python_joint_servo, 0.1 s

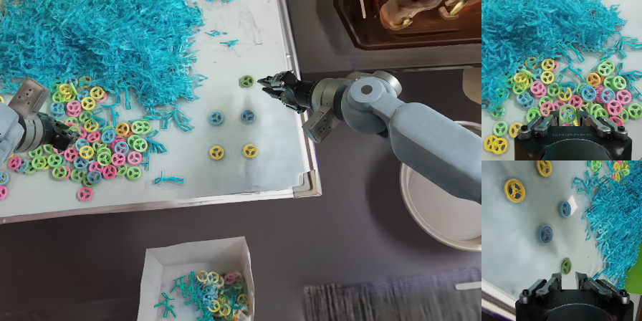R joints 16 51 -67 73 -11 8 -19, 691 -71 44, 53 53 -66, 46 46 76, 21. L joints 114 58 -39 -80 -109 15 21, 613 322 79, 35 -19 -92, -64 -77 -9, 26. Camera 134 39 1158, 33 -4 -94, -11 -99 0
right.servo_j([0.278, 0.896, -1.170, 1.270, -0.192, 0.142, -0.328])
right.gripper.move(0.021)
left.servo_j([1.990, 1.020, -0.685, -1.394, -1.903, 0.258, 0.370])
left.gripper.move(0.026)

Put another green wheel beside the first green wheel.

right.gripper.move(0.022)
left.servo_j([2.157, 1.172, -0.895, -1.223, -1.976, 0.292, 0.323])
left.gripper.move(0.019)
